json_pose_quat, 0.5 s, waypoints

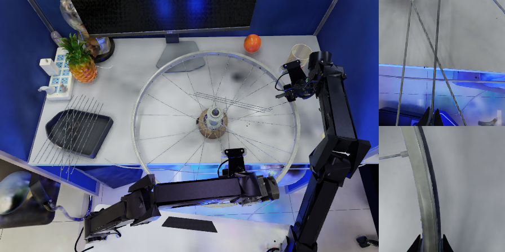R 533 -307 82, 34 17 -93, 44 -90 0, 13. L 225 -112 55, 53 11 -84, 18 -98 -1, 1. Camera 12 -14 886, 40 7 -91, 11 -99 -2
{"right": {"position": [0.533, -0.307, 0.082], "rotation": [0.045, -0.956, -0.220, -0.186], "gripper": 0.013}, "left": {"position": [0.225, -0.112, 0.055], "rotation": [0.030, -0.955, -0.087, -0.281], "gripper": 0.001}}

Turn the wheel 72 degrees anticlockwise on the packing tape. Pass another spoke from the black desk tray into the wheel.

{"right": {"gripper": 0.000}, "left": {"position": [0.226, -0.112, 0.057], "rotation": [0.029, -0.955, -0.087, -0.283], "gripper": 0.015}}
